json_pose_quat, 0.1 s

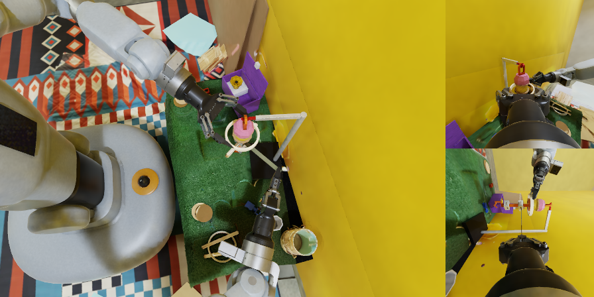R 599 -105 208, 49 87 2, 1 -2 100, 1. L 521 -2 253, 66 -69 -31, -72 -69 -1, 88. Camera 422 -247 848, 7 34 -94, 98 -19 0
{"right": {"position": [0.599, -0.105, 0.208], "rotation": [0.175, 0.183, 0.677, 0.691], "gripper": 0.001}, "left": {"position": [0.521, -0.002, 0.253], "rotation": [0.229, 0.742, -0.320, 0.543], "gripper": 0.088}}

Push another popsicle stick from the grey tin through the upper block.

{"right": {"position": [0.597, -0.102, 0.209], "rotation": [0.173, 0.183, 0.678, 0.690], "gripper": 0.000}, "left": {"rotation": [0.229, 0.743, -0.319, 0.542], "gripper": 0.077}}
